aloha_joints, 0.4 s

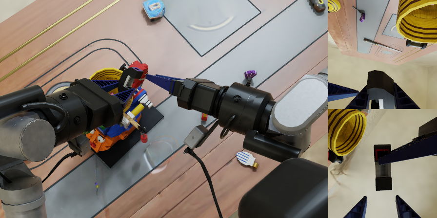R joints -112 -77 68 -143 -44 69 -120, 439 -34 367, 85 43 -32, 2 58 82, 38. L joints -92 53 -35 -66 117 85 -61, 470 19 336, 6 -76 -65, 96 23 -18, 31. Camera 142 183 1201, 26 -21 -94, -63 -78 0
[-1.600, 0.930, -0.618, -1.152, 2.050, 1.479, -1.069, 0.30, -1.957, -1.347, 1.187, -2.503, -0.765, 1.203, -2.096, 0.37]

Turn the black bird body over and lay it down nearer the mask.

[-1.600, 0.930, -0.618, -1.152, 2.049, 1.479, -1.069, 0.00, -1.949, -1.294, 1.208, -2.441, -0.738, 1.197, -2.116, 0.37]
